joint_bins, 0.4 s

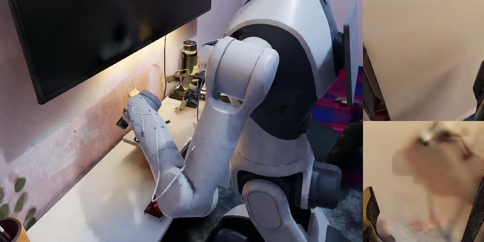R joints -49 -28 31 -115 8 33 43, 348 -150 106, 21 46 -86, 9 -89 -46, 88. L joints 75 -60 -60 -113 32 31 -69, 343 87 104, 20 -47 -86, -10 -88 46, 89. Camera -160 763 772, 41 -71 -57, -87 -50 0

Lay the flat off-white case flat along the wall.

137 86 125 145 107 146 140 179 136 149 104 133 105 111 129 180
